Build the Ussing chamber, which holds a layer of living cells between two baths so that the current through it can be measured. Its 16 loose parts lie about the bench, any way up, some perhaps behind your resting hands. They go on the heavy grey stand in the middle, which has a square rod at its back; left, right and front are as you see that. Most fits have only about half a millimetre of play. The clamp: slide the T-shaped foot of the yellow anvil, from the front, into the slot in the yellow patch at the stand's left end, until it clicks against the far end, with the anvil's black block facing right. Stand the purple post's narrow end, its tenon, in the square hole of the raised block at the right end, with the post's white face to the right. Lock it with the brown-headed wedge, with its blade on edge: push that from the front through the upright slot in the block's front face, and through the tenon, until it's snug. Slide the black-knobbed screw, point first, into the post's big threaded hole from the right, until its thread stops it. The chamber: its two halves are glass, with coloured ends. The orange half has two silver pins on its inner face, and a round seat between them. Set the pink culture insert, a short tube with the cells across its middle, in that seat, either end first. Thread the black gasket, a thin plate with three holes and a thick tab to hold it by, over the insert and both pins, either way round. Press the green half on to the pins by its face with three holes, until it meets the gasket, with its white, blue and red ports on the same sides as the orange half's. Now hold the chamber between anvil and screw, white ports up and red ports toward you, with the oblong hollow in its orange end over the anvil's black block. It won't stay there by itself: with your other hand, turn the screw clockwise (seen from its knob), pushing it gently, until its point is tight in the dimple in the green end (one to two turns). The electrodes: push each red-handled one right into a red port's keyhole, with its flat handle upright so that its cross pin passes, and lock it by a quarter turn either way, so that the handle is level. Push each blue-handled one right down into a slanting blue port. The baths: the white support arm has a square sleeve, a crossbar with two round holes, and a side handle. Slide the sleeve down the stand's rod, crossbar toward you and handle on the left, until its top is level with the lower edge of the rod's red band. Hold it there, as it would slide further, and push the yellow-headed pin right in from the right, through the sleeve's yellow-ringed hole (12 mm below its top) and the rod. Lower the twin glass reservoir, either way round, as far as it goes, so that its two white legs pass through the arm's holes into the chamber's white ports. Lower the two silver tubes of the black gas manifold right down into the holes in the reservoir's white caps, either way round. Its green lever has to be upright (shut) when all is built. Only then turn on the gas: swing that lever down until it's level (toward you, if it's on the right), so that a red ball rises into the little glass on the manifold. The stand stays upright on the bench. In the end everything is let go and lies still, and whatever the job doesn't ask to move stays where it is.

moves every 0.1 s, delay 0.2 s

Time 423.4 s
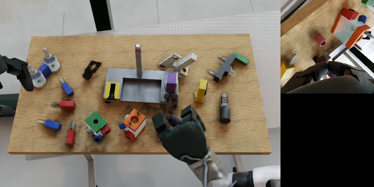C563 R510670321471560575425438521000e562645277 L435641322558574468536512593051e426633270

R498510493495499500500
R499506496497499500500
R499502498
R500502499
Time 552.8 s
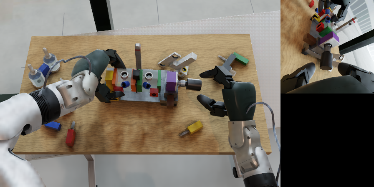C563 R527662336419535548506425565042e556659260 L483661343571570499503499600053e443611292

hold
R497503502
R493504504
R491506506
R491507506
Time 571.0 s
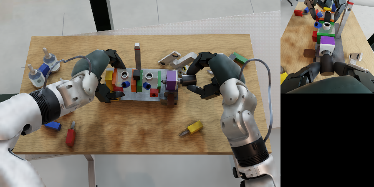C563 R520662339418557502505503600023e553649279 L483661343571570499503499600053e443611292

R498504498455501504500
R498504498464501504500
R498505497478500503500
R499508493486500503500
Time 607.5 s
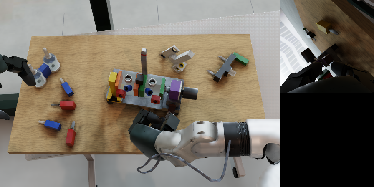C563 R510667319543551575430571492025e556628291 L435640322558575468535513593075e424604267

R475493481479512531512
R479490485480512530509
R481488488480512530507
R484486491480513530506
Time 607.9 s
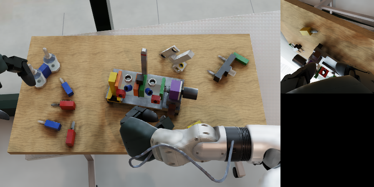C563 R503664315532576557409541496037e557632289 L435640322558575468535513593075e424604267

R486486494480513530505
R489485497481514530505 L502501500504502501460
R492484499481514530505 L505502499508503502460
R496484501481515530505 L517506497514506504460
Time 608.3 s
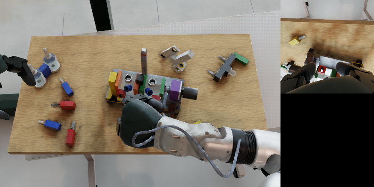C563 R499659315512592537401509511038e558636287 L435640322558576469535511593068e424604266

R499484503481515530505 L529510496519509506460
R503486506482516529500 L545515495525511508460
R505487508482516528500 L556520494529513509472
R509489509482517528500 L565523492532514510487
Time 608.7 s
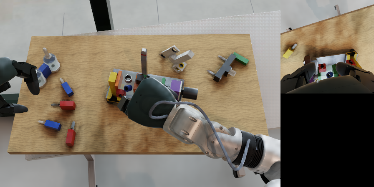C563 R499654317486597520408480534039e560640284 L443643322552584483541493591015e423604263

R511491510482517527500 L568525492533514510500
R513493510482517527500 L568526491533513510500
R515495511482517526500 L568525491533513510500
R518498511482518526500 L565523493534511510500
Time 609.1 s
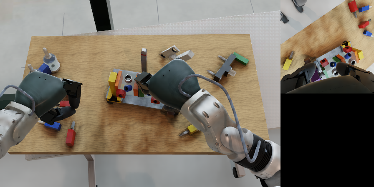C563 R504650322461592509429464560039e561644280 L467651319541591509557466575000e426607268

R520500511482518525500 L562521496536510509500e538551559
R522504510481519525500 L557517501537509508500e547559547
R523507509481519524500 L554511506538508507500
R524511507480520524500 L545508510536507507500
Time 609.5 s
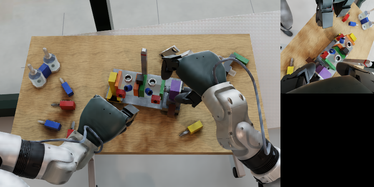C563 R512648328438578505459462583039e560647277 L493663314536587533573451548000e438619287

R524514505480520523500 L536511509532507507500
R523518501480520523500 L523511511527506507500
R522521499480519522500 L517511511522506506500
R517522496481517520500 L508509511514504504500
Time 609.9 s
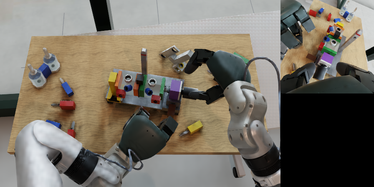C563 R521651331421561510494476597039e559651273 L509667316535572560580444521000e454634294

R512523494482515518500 L504506508507503502500
R501521493487510513500 L501503504502502500500
R493518494491506509500 L502501499
R487513496495502505500 L503499497
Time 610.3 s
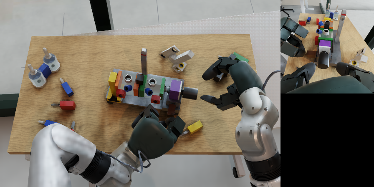C563 R528657332413545518520499598039e557655271 L511670319533566567582445513000e459637293

R485511497497499503500 L503498498
R486508496499497501500 L502498497
R488506496500496500500 L502498497
R490504496500497500500 L502498497
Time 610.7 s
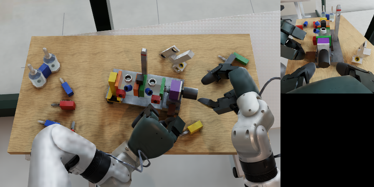C563 R526659332412543520523503597039e555656270 L511670319534566567582445513000e459637293

R490504495500497500500 L501499498
R490504495500497500500
R490503495500496500500
R493502497500497500500
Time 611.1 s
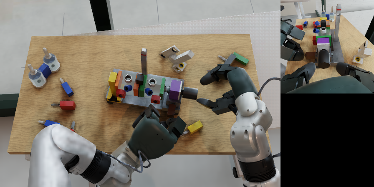C563 R525660331412543519523503597039e554656270 L511669319535566567582444512000e459637293

R495502498
R497501498
R498501499
hold
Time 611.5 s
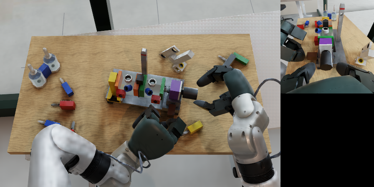C563 R524660331412544518521503598039e554656270 L511669319535566567582444512000e458637293

hold
hold
hold
R496502501 L501499502501500500505
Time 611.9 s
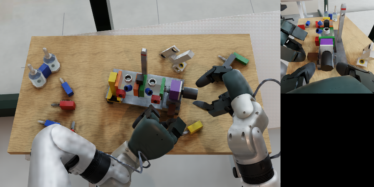C563 R524660331411543517520503598039e554657270 L511669319535566567582444511000e459637293

R493503502 L501499504
R495502501 L501500503
R496502502 L502500504
R496502502 L502499504
R496503503 L502499504499499500500
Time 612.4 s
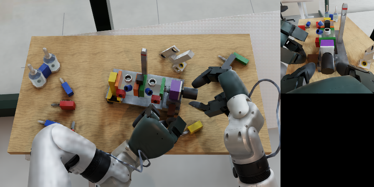C563 R522661331411542516520503598039e553657270 L511669319535565567582444511000e459637293

R499501502501501498495 L501500503
R501500502501501498495 L501501502
R502499502501501498491
R502499502501501498495
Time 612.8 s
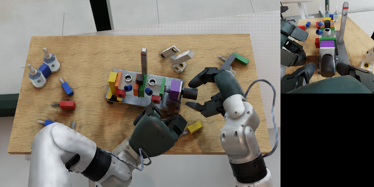C563 R520662331411542516519504598038e552657270 L512669320535565567582444511000e459636294

R502499502501501498491
R503499502501501499491
R502499501501501499491
R502499501501501499491
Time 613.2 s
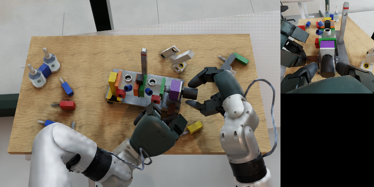C563 R520662331411543516519503598029e552657270 L512669320535566567582444512000e459636294

R501499501501501500491
R501499500500500500491
R501499500501500500491
R500499500501500500495
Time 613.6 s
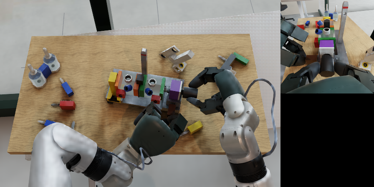C563 R520662331411543517520503598025e552657270 L512669320535566567582444512000e459636294

R500499500500500500495
R501499500507500499495
R501500500514500497505
R501499500519500496500
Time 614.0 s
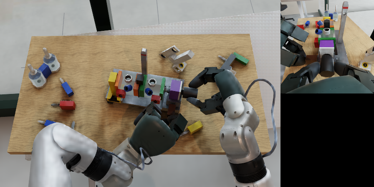C563 R520662331411543517520501598024e551658269 L512669320535566567582444512000e459636294

R501499500520500496500
R501499499520500496500 L500500501
R501499500520500496500
R500499500519500496500
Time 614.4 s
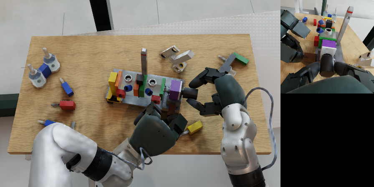C563 R520662331413541528519474595024e550661262 L512669320535566567582444512000e459636294

R500500500519501496500
R500500499513501498500 L500500502
R500500500507500499500 L500500503
L501499504
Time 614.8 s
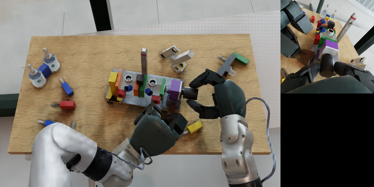C563 R521662331415539536518457588024e550662258 L512669320535566567582444512000e459636294

L500499504
L500499503
L499499503
L499499503
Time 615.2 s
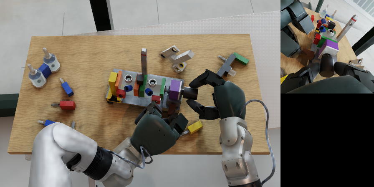C563 R520662331415538536517455588024e550662257 L512669321536566566582444512000e459636294

L499499503
L499499503
L499499502
L499499502
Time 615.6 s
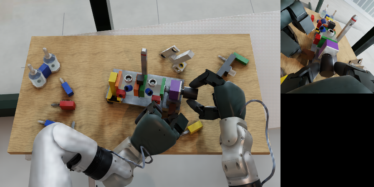C563 R521662331415538537517455588024e550662257 L513669321536566566582444511000e459636294

L499499502
L499499502
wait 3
R500500500491500502500
R500500501482500503500
R500500502469500506500
R500501501462500508500
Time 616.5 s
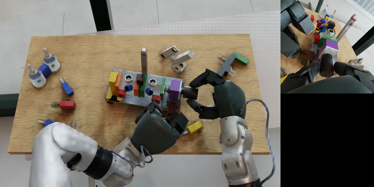C563 R521662332415540533518463591024e550661261 L513669321535566566582444512000e459636294

R499502500457501509500
R499502500456500509500
R499503500455500509500
R499503499455500510500
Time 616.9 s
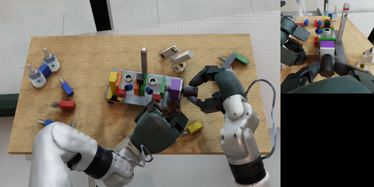C563 R521661332411544510519517597024e552653275 L512669322535566567582444512000e459636294

R498505498454500510500 L501501498
R498506497453499510500 L501501498
R498506495459499509500 L501501498
R498507494466500508500 L501501498
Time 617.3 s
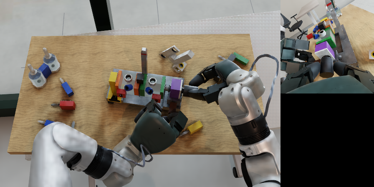C563 R521660333407537492516559579023e552642286 L512669322535566567582444512000e459636294

R498506494479500506505
R498506494487500504500
R497504494494499503500
R497503495496499502500
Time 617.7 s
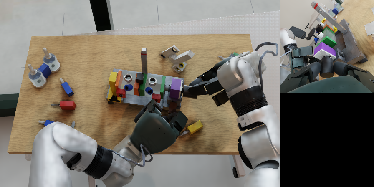C563 R521660334405528485513578562022e550634292 L512669322535566567582444512000e459636294

R497503496496499502500
R497503496496499502500
R497503496496499502500
R497503496497499502500
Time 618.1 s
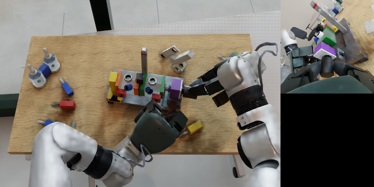C563 R521661333405528484513578561021e550634292 L512669322535566567582444512000e459636294

R497503496497499502500
R497503496497499502500
R497503496497499502500
R497503496497499502500
R497503496497499502500
R497502496497499502500
R497502496497500502528 L500498495500499500490
R498502496497500502528 L500497491500498500500
R503500498498499502519 L496488487500495501538
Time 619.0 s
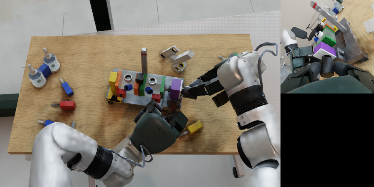C563 R521661333405528483513579560024e550634292 L512669322534565567582445512000e460636294

R509494503501499501513 L493481485499492502538
R519490505503498500509 L482473487497487504532
R526488507505497499507 L471471492495482506521
R530482501512490496506 L460466495496479506514e463500489
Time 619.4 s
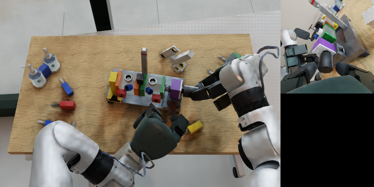C563 R524662332405526482511581558037e552634291 L509665318524569568583449523022e457635294

R530479495519484494505 L452467495496475508510
R530474487526478492505 L438471503495469511508
R527469484529475493505 L437478506495469511507e458493478
R526465482530474493500 L443487511494470510506
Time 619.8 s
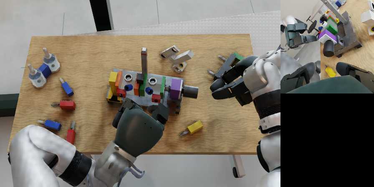C563 R536658329411536474507569572039e561632286 L492656320495575566577461551030e447633290

R524464481531474493500 L450492515494471510505
R522466482531475493500 L453500517493471510505
R521466483531475493500 L452506519492469510505e493502493
R517470487528478494500 L456514519492468510505e501509497
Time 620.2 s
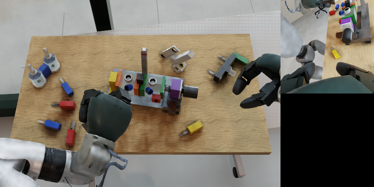C563 R547650320425554463488544589039e572632276 L471655324462577551557476579031e438632286

R513474490525482495500 L459519520492467511505
R508480495519487497500 L469523519494470510505
R505484498515491498500 L475529515494472509505
R503489501509495499500 L485528511495478507505
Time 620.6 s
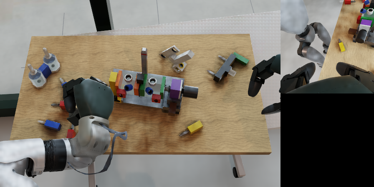C563 R553645315437568463469522592039e576631269 L458662331438574525527490596031e440635286

R503491501506499499500 L490524509497483506505
R503493502504501500500 L493517506498489504505
R503493502503501500500 L495511504499492503505
R503493502 L495504502500495501505e507499504
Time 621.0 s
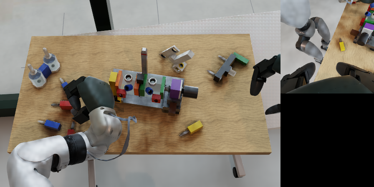C563 R553644315440571464465517592039e577631267 L456672334429570508507496600032e448641288

R503493501 L497501501500497500505e503496504
R502495501 L498499501500499500505
R501497500 L498499500500499500505
L499498501501500500505
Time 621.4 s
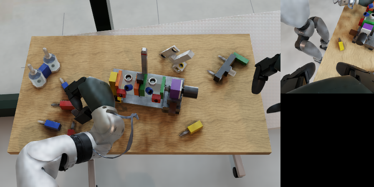C563 R553642316440572465465516593039e577631267 L455673334428569505505497600032e450642288

L499497502501500500505
L499498502
hold
hold
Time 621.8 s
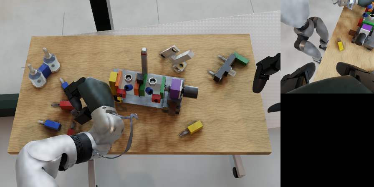C563 R554642316439572466466515593039e577631267 L455673335428569506504496600032e450642288

hold
L498502501
L496504501500499500500
L493507500
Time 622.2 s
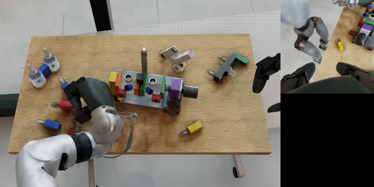C563 R553642316440572466465515593039e577631267 L455673335428569506505496600032e450642288

L492509499
L494508499
L495505499
L497504499500499500488
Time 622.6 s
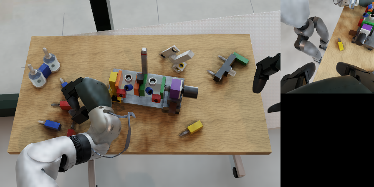C563 R553642316440572466465515593039e577631267 L453675335428569506504496600032e450643287

L499504498500499500488
L499503498500499499471
L500503498499500499474
L500503498499500499485
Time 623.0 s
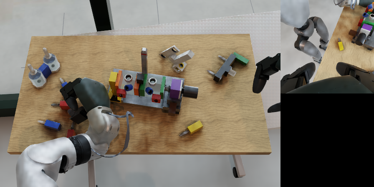C563 R553642316440572466465515593039e577631267 L452675335428569506504495600017e450643287

L499503498499499500491
L499502498499500500491
L500502498499500500491
L501498498
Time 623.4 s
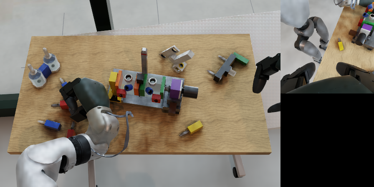C563 R553642316440572466465515593039e577631267 L452675335428569506503495600013e450643287

L500493499
L501487499
L503481502
L503485503
L503492502
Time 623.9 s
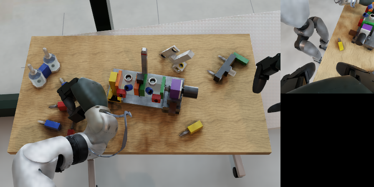C563 R553642316440572466465515593039e577631267 L451672334428569503502497600013e448641287

L502495502
L502495503
L501495503
L501495503
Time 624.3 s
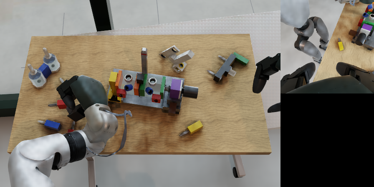C563 R553642316440572466465515593039e577631267 L451672334428569503502498600013e447640288

L502496502
L501498502
hold
hold
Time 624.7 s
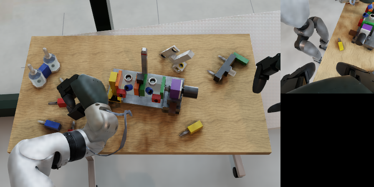C563 R553642316440572466465515593039e577631267 L452671335428569505503496600013e447639288

hold
hold
L500495500500501500491
L501490500500503500491
